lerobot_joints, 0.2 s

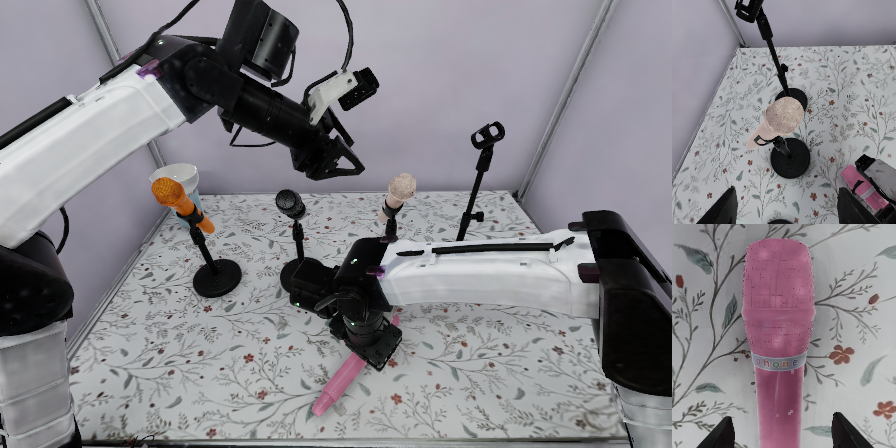R joints 68 123 99 -66 13 107, 189 -34 59, 21 -10 -97, -63 -78 -6, 59. L joints -43 114 134 -57 20 28, 335 -2 363, 31 -76 -57, -95 -23 -20, 61. Camera -91 9 579, 77 2 -64, 2 -100 -1
{"right_j1.pos": 67.9, "right_j2.pos": 123.3, "right_j3.pos": 99.3, "right_j4.pos": -66.3, "right_j5.pos": 12.6, "right_j6.pos": 107.0, "right_grip.pos": 64, "left_j1.pos": -43.5, "left_j2.pos": 114.3, "left_j3.pos": 133.8, "left_j4.pos": -57.3, "left_j5.pos": 20.0, "left_j6.pos": 28.0, "left_grip.pos": 66}

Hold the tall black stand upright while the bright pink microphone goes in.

{"right_j1.pos": 66.0, "right_j2.pos": 115.4, "right_j3.pos": 91.9, "right_j4.pos": -60.3, "right_j5.pos": 22.0, "right_j6.pos": 98.4, "right_grip.pos": 65, "left_j1.pos": -43.5, "left_j2.pos": 114.3, "left_j3.pos": 133.8, "left_j4.pos": -57.3, "left_j5.pos": 20.0, "left_j6.pos": 28.0, "left_grip.pos": 65}
